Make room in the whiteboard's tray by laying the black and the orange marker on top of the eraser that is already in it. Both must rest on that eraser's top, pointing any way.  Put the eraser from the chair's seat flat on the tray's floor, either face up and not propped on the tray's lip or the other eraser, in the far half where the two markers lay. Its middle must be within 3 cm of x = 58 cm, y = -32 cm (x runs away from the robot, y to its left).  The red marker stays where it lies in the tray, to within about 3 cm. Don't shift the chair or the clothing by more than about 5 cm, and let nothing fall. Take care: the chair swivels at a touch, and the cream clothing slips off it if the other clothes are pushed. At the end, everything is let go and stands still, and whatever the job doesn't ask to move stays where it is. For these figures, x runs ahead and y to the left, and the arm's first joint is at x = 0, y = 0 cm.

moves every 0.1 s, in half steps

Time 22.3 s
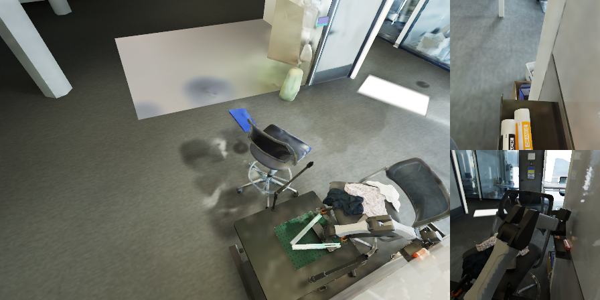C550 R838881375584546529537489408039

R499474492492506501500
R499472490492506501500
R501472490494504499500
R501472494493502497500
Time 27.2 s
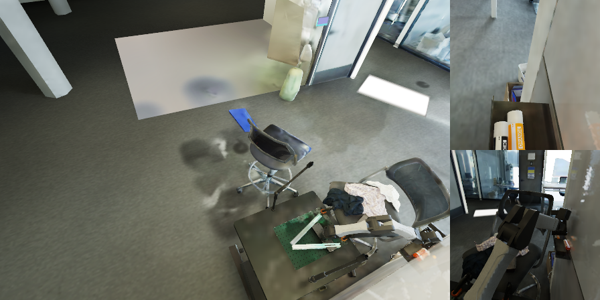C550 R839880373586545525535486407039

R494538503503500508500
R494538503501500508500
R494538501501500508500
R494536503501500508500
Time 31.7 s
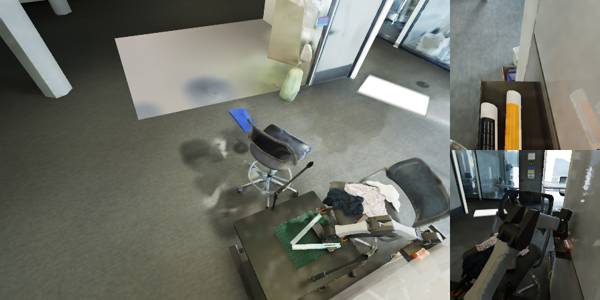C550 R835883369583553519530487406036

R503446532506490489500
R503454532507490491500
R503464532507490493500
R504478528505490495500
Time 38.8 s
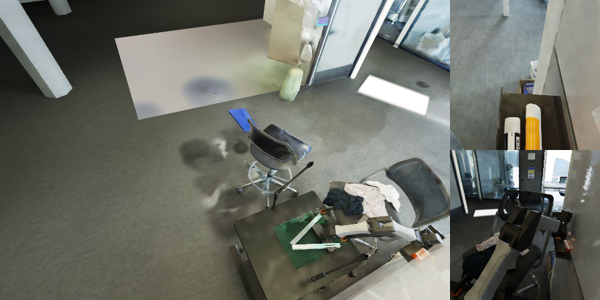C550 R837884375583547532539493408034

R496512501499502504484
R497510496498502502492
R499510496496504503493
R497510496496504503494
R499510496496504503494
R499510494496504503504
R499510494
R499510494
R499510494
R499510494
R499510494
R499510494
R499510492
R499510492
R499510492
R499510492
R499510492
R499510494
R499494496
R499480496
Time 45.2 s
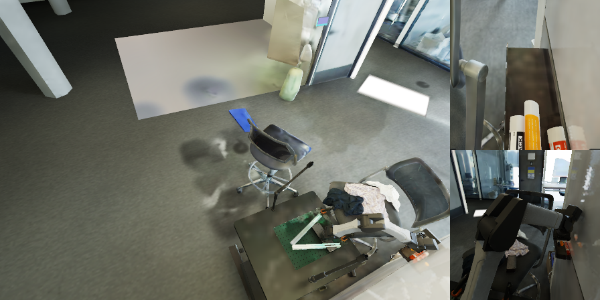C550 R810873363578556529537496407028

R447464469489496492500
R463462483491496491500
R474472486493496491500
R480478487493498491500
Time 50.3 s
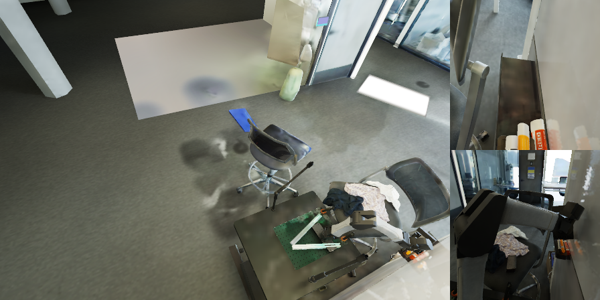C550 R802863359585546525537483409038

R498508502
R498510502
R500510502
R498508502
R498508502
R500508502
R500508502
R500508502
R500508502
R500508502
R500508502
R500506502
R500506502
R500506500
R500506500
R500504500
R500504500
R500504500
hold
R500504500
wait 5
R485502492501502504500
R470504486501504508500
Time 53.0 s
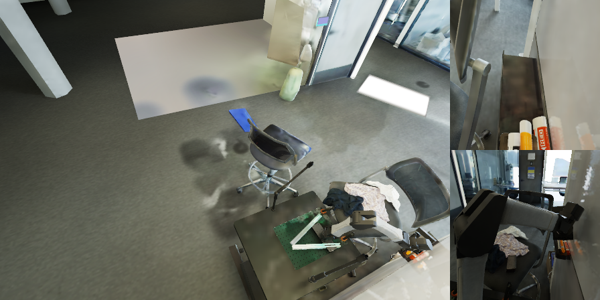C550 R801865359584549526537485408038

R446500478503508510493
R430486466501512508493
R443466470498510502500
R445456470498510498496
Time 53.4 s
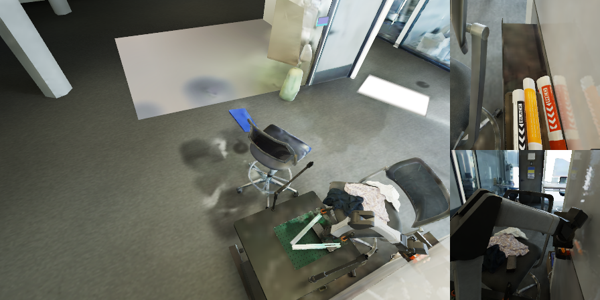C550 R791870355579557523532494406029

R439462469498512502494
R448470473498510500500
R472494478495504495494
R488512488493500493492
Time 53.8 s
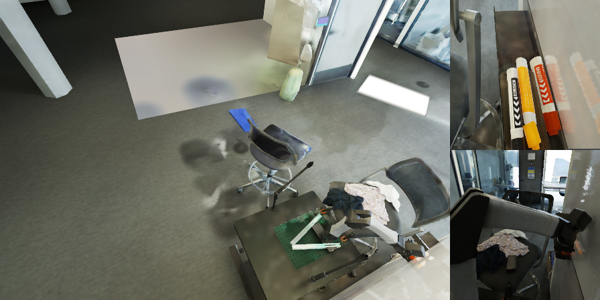C550 R784871352578559520527497404018

R493512491493498493500
R497510492495498493495
R504506489493498491493
R505512491495498493500
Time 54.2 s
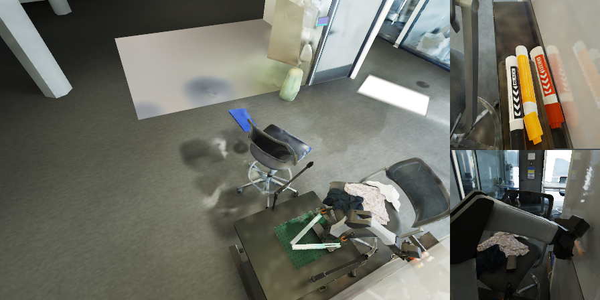C550 R783876352579559520527495404011

R505514493495498495500
R503510493
R503510493
R505510493
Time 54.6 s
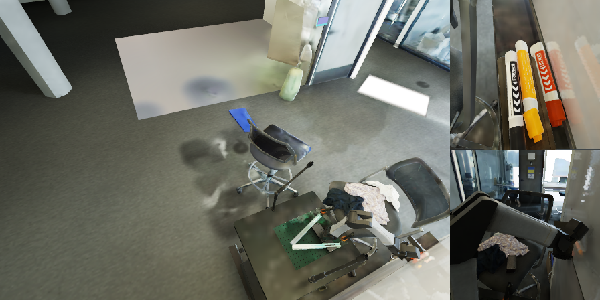C550 R784878352579558519527495404012

R505510493
R505514493
R505514493
R505508493
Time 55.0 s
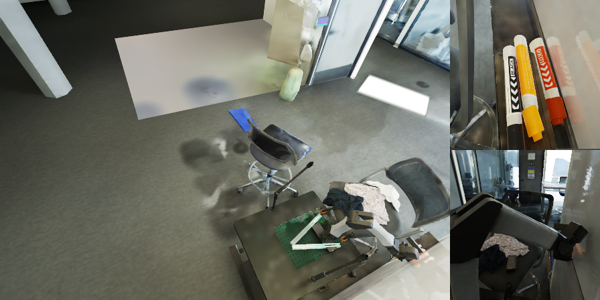C550 R784881352579558519527495404012

R503502495
R503496493
R503494493
R503494495
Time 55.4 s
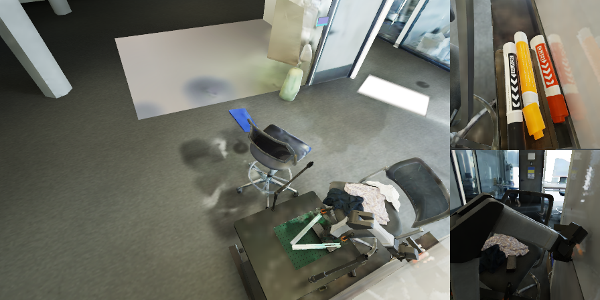C550 R784882352579558519527495404012

R503492493
R503494495
R501494496
R501494496
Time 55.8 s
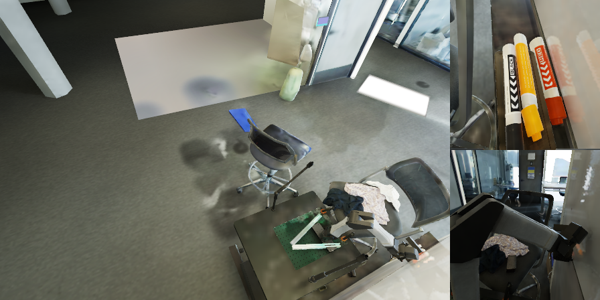C550 R784882351579558519528493404012

R502496498
R502496500
R502496500
R502496500
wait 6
R507496503498500498500
R513496504494500499500
R519498507491500497500
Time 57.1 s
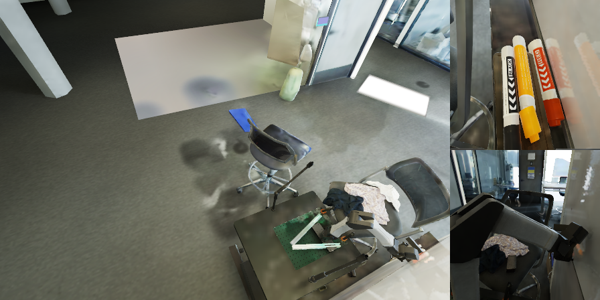C550 R785881351580557519528492404012

R521500507488502498500
R524502511488502500500
R520508511488502502500
R522506515488502500500
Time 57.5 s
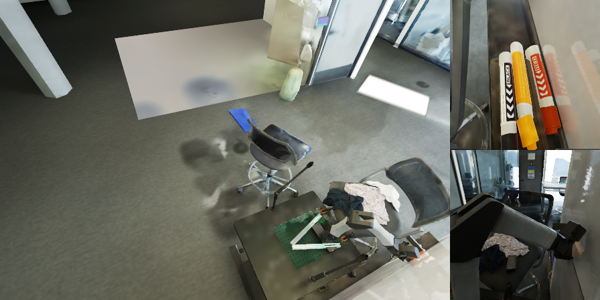C550 R787880351581556516527488405012

R527506516488502500500
R531506520488500498500
R525510519490500499500
R514516510495502505500
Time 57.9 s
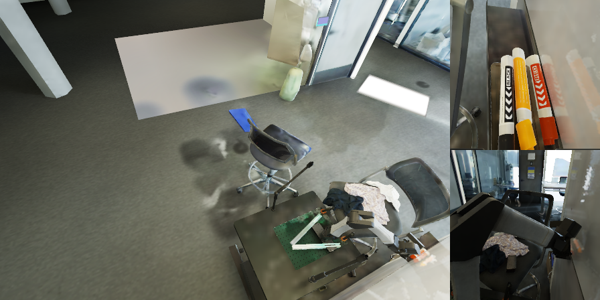C550 R791879352583554513527482406012

R507518509497502507500
R505518507497502507500
R505518507499502506500
R505518507
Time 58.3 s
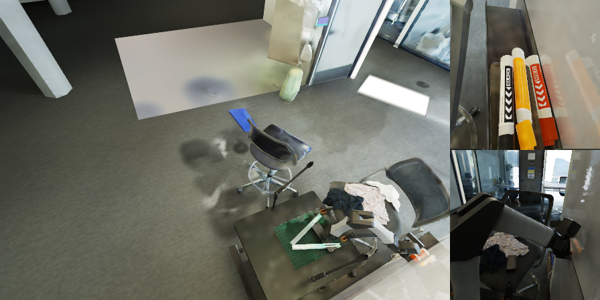C550 R791879352583554513527481406012

R505518509
R505518509
R503518508
R503516508
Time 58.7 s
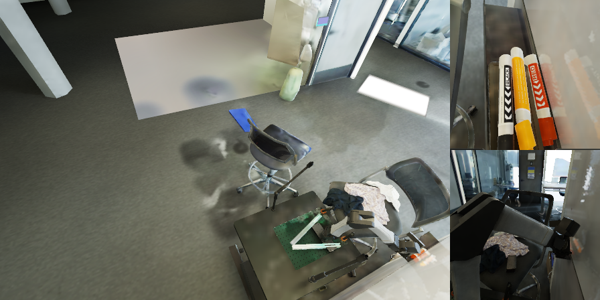C550 R791879352583555511526480406012

R501516506
R499516506
R499516506
R499516506
R499516506
R499516506
R499516506
R499516506
R499516506
R486506504
R476496500
R462484500
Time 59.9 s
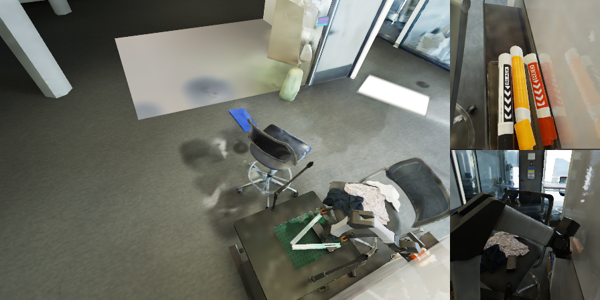C550 R791880353582557512527481406012

R447472498
R446446518
R444422535496498488500
R436420560496498488500
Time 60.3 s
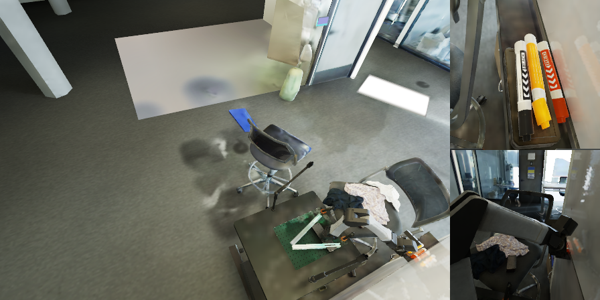C550 R783875356580559512528482406012

R431434579497500490500
R433466577501494496506
R438490562506492499506
R439516550509486503516
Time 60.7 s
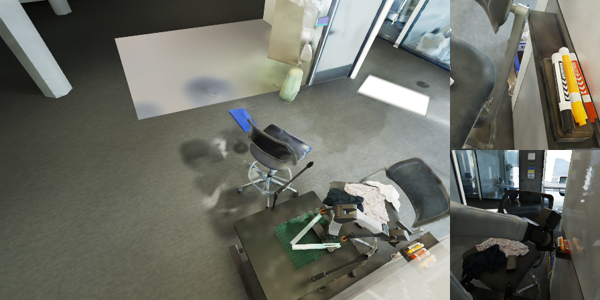C550 R774871368580558516532482407021

R438528556511480504513
R435532568512474502519
R436532574512468500512
R436532574514466498519
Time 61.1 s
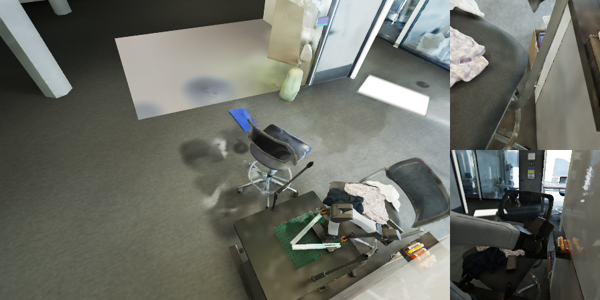C550 R765879377574561528542490410048

R438534574514466498511
R444532569514466498520
R449528566512466496512
R451530564509472495509
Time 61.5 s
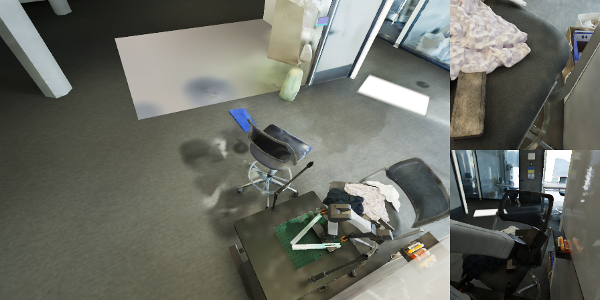C550 R757887386566562542555497417072

R449534566507478493500
R446544571505486491500
R442556573505494493500
R448552558
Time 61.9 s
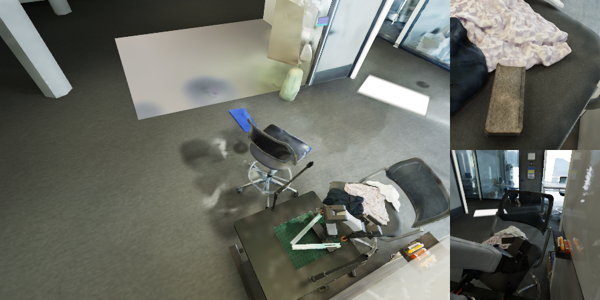C550 R749896399564558550564496424072

R457544537505508503500
R477522511502510502500
R488506500502508500500
R495496495501508496500
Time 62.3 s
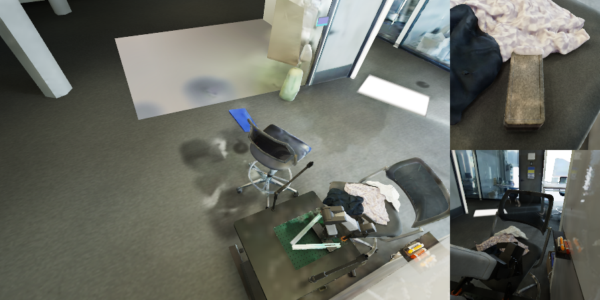C550 R745901402563560550563498422072

R497494496501506496500
R495494497501504496500
R496494499
R496496499
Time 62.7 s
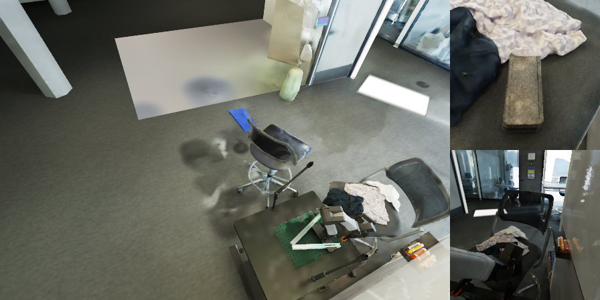C550 R745900402564559549562498422072

hold
hold
hold
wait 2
R509508507
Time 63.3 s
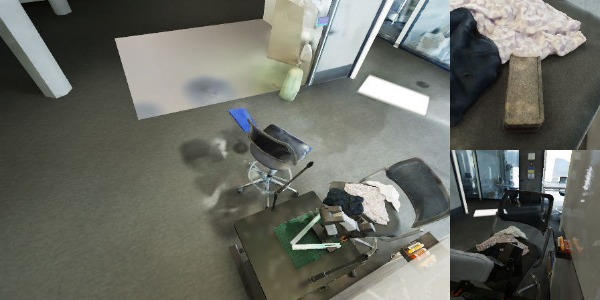C550 R745900402565558549562497421072

R518516515
R530536528
R536554539499502508500
R520548525500504512500
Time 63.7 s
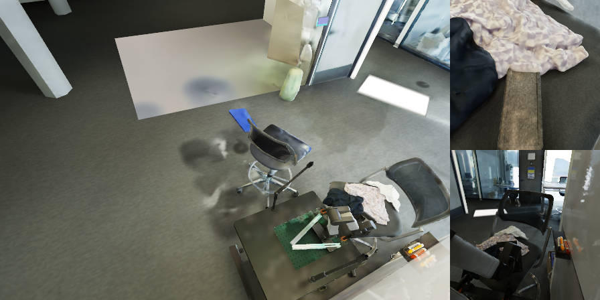C550 R751904407566556550563495423072

R519546521498508512500
R532536522499506506500
R527530518499504506500
R528522514499504504500
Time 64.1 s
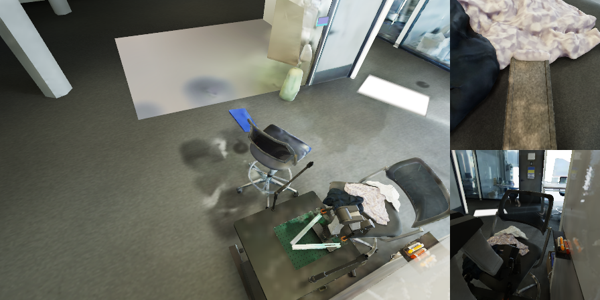C550 R753911410564559549562498421072

R541508518
R537502515
R534504513
R535502515
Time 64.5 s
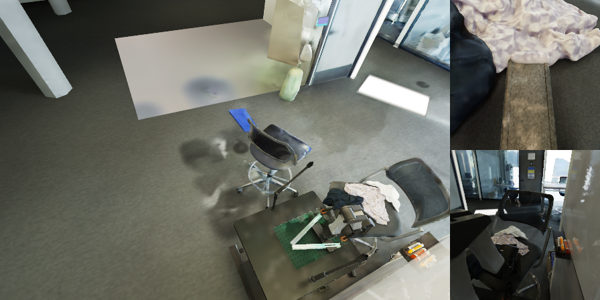C550 R756914412565559548561498421072

R537504517
R532502513
R532502511
R532502513
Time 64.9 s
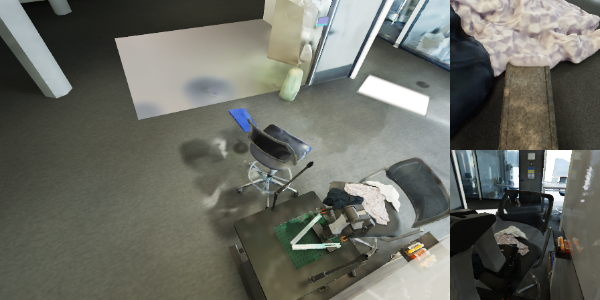C550 R758915413565559548561498421072

R533502515
R530502514
R528498510
R524496509
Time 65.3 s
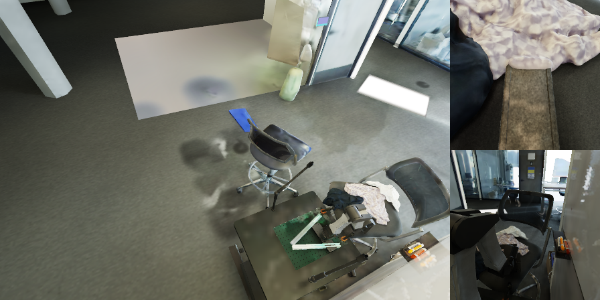C550 R759916414564559548561498421072

R524494509
R522494509
R523494507
R523494507
R517494506
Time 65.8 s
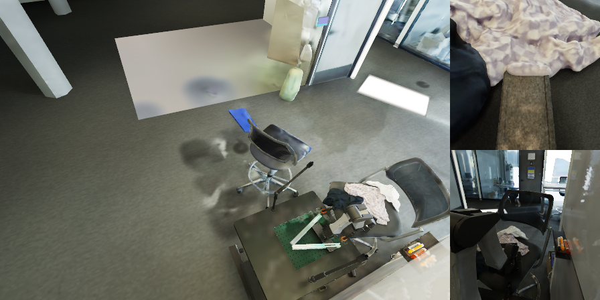C550 R761916415565559548561497421072

R509498503
hold
hold
hold
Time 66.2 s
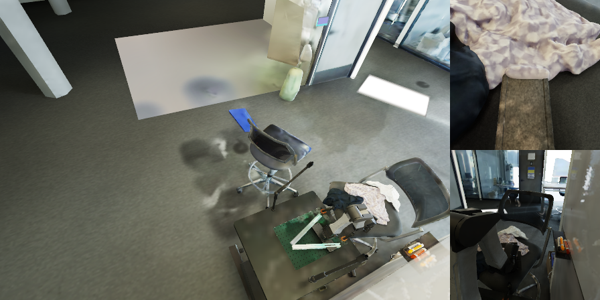C550 R762916415565558548561497421072

hold
R500500500500500500463
R500500500500500500463
R500500500500500500476
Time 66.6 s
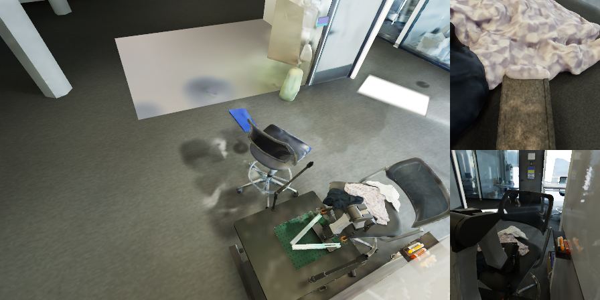C550 R762916415565558548561497421050

R500500500500500500486
R500500500500500500487
R500500500500500500487
R491492493
R484486488
R477474481
R472464476
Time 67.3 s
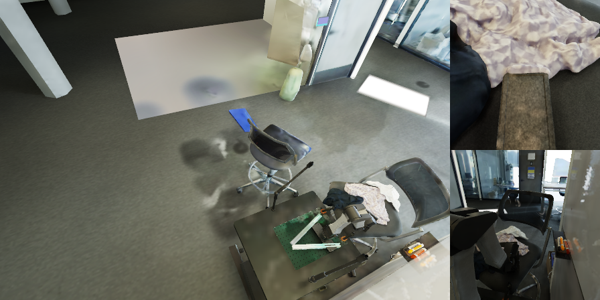C550 R761913414565559548561497421049

R475452469
R477448469
R485436470
R500418472503494493490
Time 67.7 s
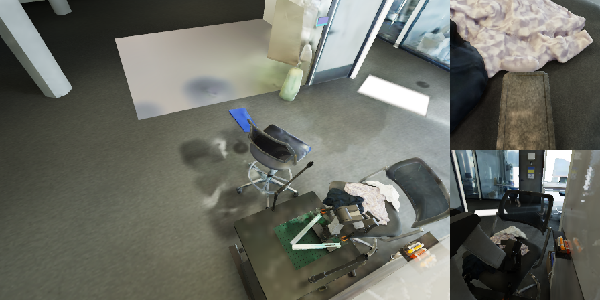C550 R756907408563563546559500419049

R517414479502494488490
R524418484504494485490
R513448494502494490490
R504472497503494491490
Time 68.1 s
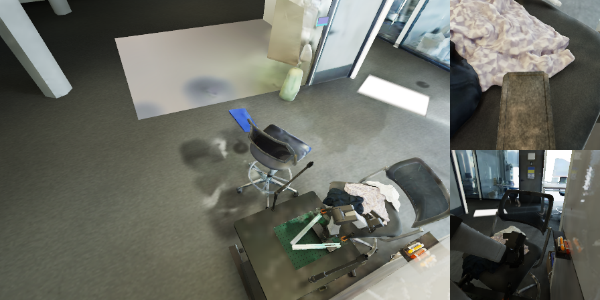C550 R759898406565561546559498419049

R500482500503494493490
R500484500503494493490
R500484500501496496490
R500484500501496496490
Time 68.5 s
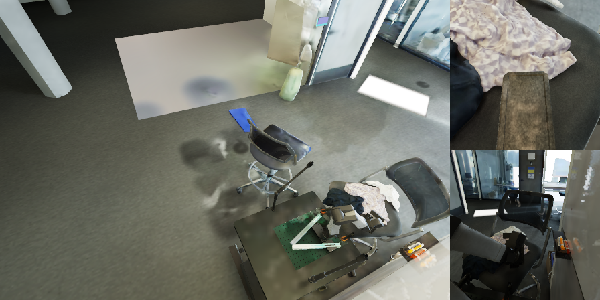C550 R759897406564560547560498420049

R500486500501498496490
R504488499
R502494500
hold
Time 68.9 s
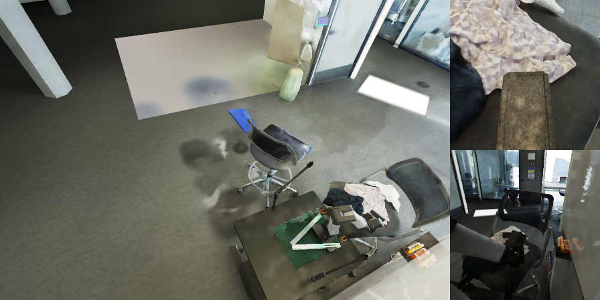C550 R759896406565559548561497421049

hold
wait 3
R508484487500504498490
R515470476498510498490
R530440455495518493490
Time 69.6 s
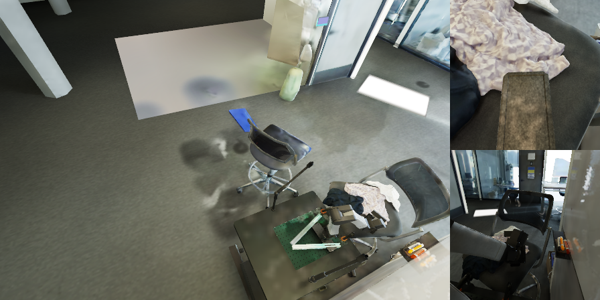C550 R760893403566559546559498419049

R542420439493524491490
R549408422488530490490
R554404413488534490490
R554406411486536490490
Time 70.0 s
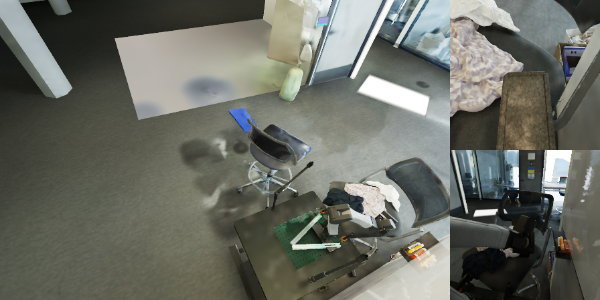C550 R768877392575557534547492412049

R553408409487538492490
R561418408487538494490
R571432407487538496490
R584458411486522500490
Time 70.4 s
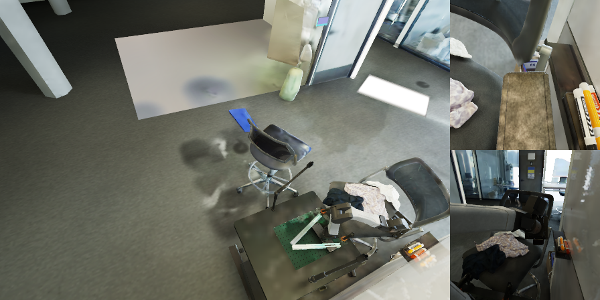C550 R779858379584552518531483407049

R592474412484508502490
R605490420480494503490
R613498431478486501490
R624508461482482501490
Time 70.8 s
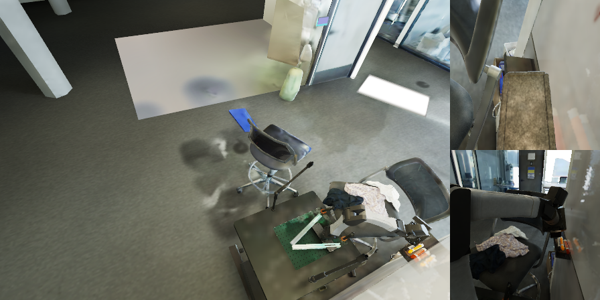C550 R797852365585552513530473408049

R631516481486484500490
R631526511492488501490
R630536531495492505490
R625544552499496506490
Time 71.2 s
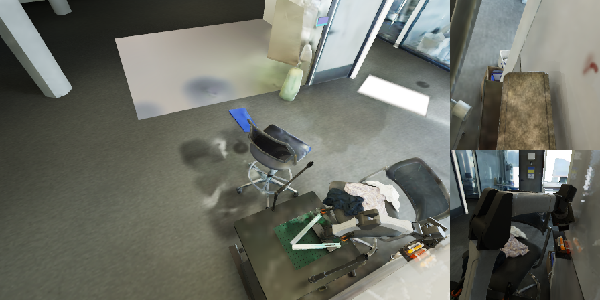C550 R819851364585550516535468412049

R624548556499500506490
R597562540499504508490
R575574525499506508490
R542590512501508510490
